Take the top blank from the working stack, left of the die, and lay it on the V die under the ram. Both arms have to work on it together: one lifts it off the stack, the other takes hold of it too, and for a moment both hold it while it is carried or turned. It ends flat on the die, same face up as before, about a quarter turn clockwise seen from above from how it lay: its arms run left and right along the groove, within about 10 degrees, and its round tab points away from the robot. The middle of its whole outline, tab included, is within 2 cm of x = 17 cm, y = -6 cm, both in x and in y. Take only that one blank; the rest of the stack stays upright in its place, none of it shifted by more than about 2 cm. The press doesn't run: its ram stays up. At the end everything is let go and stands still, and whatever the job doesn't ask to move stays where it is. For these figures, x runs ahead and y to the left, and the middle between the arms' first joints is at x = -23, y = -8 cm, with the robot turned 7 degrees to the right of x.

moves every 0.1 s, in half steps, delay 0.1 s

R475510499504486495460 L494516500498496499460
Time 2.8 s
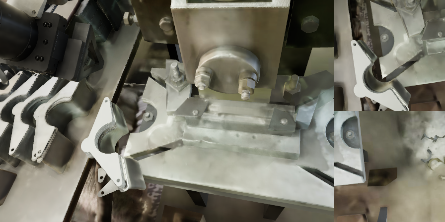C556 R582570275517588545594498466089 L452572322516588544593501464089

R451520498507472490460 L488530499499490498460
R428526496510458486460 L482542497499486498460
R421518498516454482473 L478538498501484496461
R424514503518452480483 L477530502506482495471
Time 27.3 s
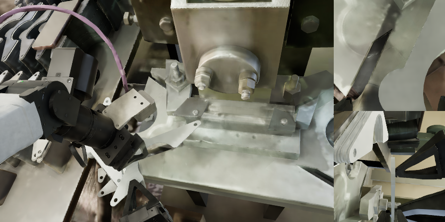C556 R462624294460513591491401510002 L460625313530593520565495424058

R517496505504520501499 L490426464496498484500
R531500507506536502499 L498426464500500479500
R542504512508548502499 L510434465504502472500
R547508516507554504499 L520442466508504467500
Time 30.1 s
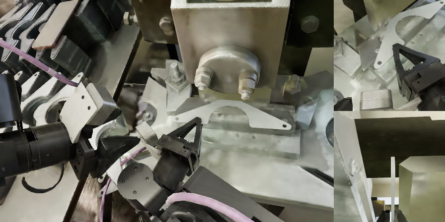C556 R493625324549502587503400501002 L466599309569555547553506416058

R507532496492506491498 L515494490494502484500
R507532496492506491499 L515494492492502483500
R507532496494506492498 L513494491492500483500
R507530496494506492499 L513494491492500483500
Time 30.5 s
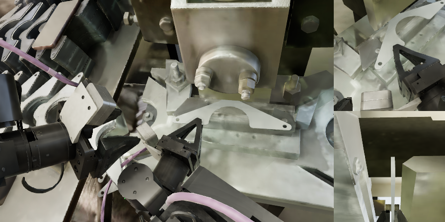C556 R493626324549502587502400502002 L466599309569555547553506416058

R507530496494506492499 L515494490492502483500
R507530496494506492498 L515494490492502483500
R507530496494506492499 L515494490492502483500
R507530496494506492499 L515494490492502483500
R507526496495504494498 L515494492492502483500
R505516497497502495499 L515494490492502483500
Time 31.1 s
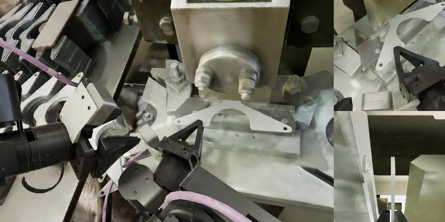C556 R494628324550502587500400503002 L466599309569555547553506416058

R502504499 L515494490492502483500
L515494490494502484500
L515494492492502483500
L515494492492502483500
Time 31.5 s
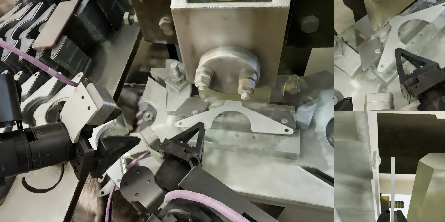C556 R494629324550502586498400504002 L466599309569555547553506416058

L515494492492502483500
L515492490494502484500
L515492490494502484500
L513494491494500486500
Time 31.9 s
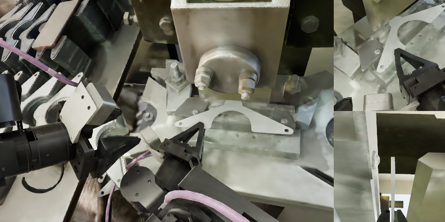C556 R494629324551502586498400504002 L466599308570554547553505415058

L510496493494500486500
L510498493494500486500
L510496493496502486500
L510496493495502488500
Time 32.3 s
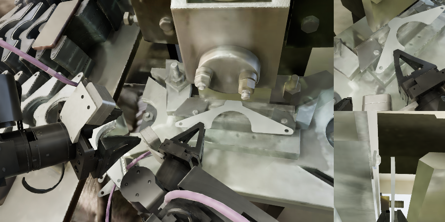C556 R494629324551502586498400504002 L467599308570554547553504415058

L510496493495502488500
L510496493495502488500
R502502507 L510496493495502488500
R503504511 L510496493495500488500
R504506516502502501499 L510496493495500488500
R503504520 L510496493495502488500
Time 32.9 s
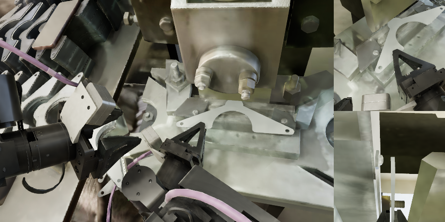C556 R495630324551502586498400504002 L467599308570554547553504415058

R500502515 L510496493495502488500
R500498515 L510496493495502488500
R497498516504498501499 L510496493495502488500
R496504515 L510496493495502488500
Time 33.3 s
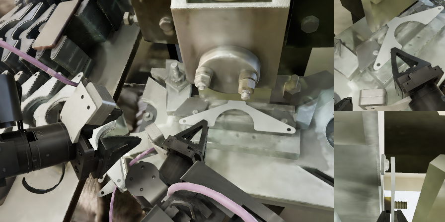C556 R496631326553502585498400503002 L467599308570554547553504415058

R495512511 L510496493495502488500
R494510507 L510496493495502488500
R493510504 L510496493495502488500
R493514504 L508498494495500490500
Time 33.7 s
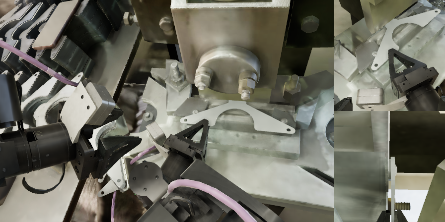C556 R496632327553501584499400502002 L467599308571553546553503415058

R493514504 L506500495496500493500
R494520505497494497499
R500500500500500500498
hold
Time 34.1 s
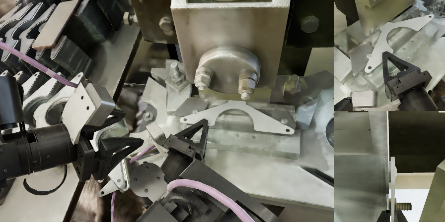C556 R496633328554500584500400500002 L468599307573552545552500415058

hold
hold
hold
hold
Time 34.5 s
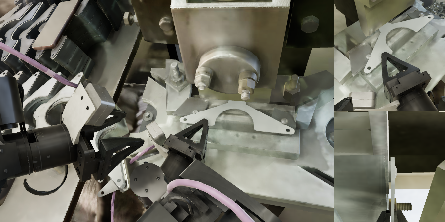C556 R496633328554500584500400500002 L468599307573551545552499415058

R500498500500500500540
R500494500500500500540
R500496500500500500531
R500496500500500500506
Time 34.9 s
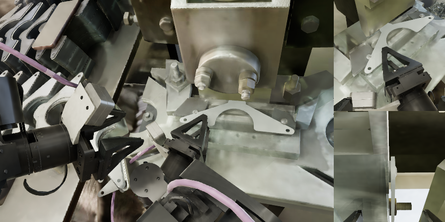C556 R496633328554500584500400500041 L468599307573551545553499415058

R500496500
R499496502
R500490477499494498500
R501486452497488495500
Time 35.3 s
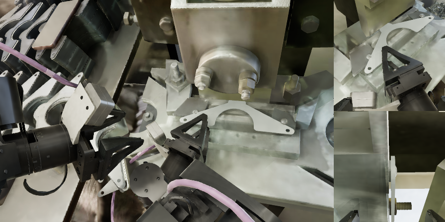C556 R496633327554500584500400500045 L468599307573551545553499415058

R502476434495482496500
R490452435499478502500
R480444461504480507500
R479446471505478512500
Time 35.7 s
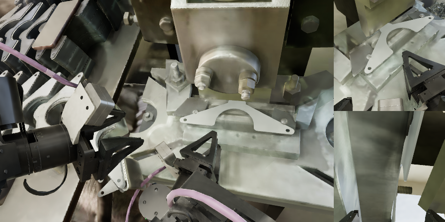C556 R500634317550502587493401507045 L468599307573551545553499415058

R483458474503478511500
R486464469501478511500
R479468479502482509500
R480472484502482509500
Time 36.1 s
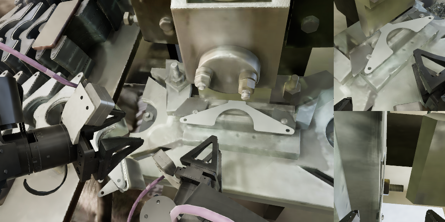C556 R500629312543504590494400507045 L468599307573551545553499415058

R482474484500482508500
R484474483500482506500
R482472484502484509500
R482474484502484509500
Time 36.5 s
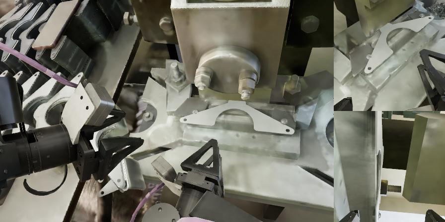C556 R500628310538505592495400508045 L468599307573551545553499415058

R484474483500484508500
R485476485500486506500
R484478491502488507500
R483484495502490507500
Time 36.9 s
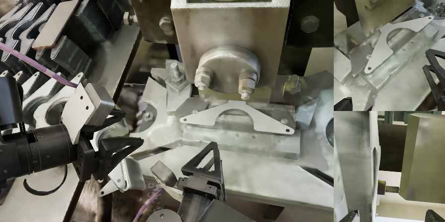C556 R500626308534506594495400509045 L468599307573551545553499415058

R484486497502492507500
R486484498502492507500
R486484498502492507500
R486484498503492505500
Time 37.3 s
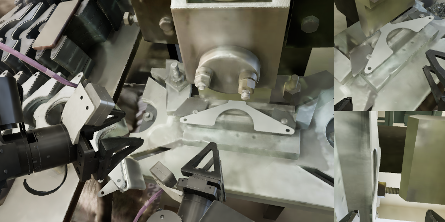C556 R500626308534507594496400509045 L468599307573551545553499415058

R487484496503492505500
R487484496503494505500
R487484496503494505500
R487482496503494505500
R486482498503494505500
R488482499503494505500
R488482499503494505500
R486482498503494505500
R486482498503494505500
R486482498503494505500
R486482498503494505500
R486482498503494505500
R488484497503494505500
R492490498
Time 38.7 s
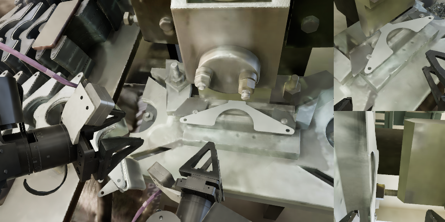C556 R498625307532506595497400508045 L468599307573551545553499415058

hold
hold
hold
hold
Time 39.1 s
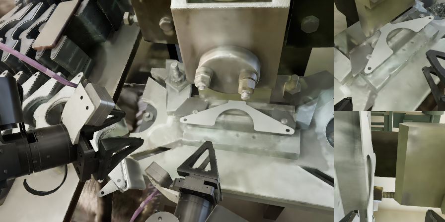C556 R498624307531506595497400507045 L468599307573551545553499415058

hold
hold
hold
hold
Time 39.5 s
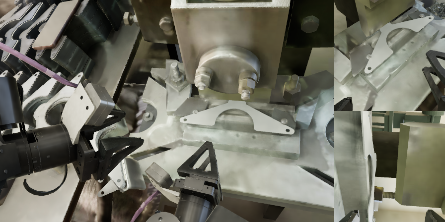C556 R498624307530506595497400508045 L468599307573551545553499415058

hold
hold
hold
hold
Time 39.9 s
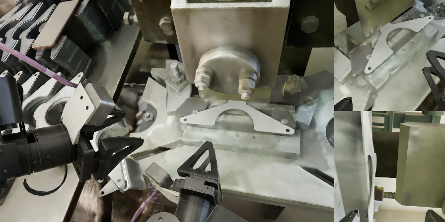C556 R498624307530506595497400508045 L468599307573551545553499415058

hold
hold
hold
hold
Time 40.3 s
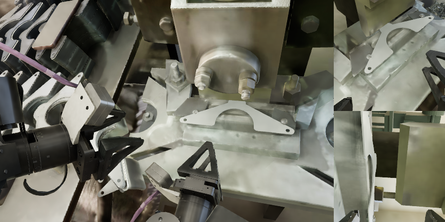C556 R498624307530506595498400508045 L468599307573551545553499415058

done
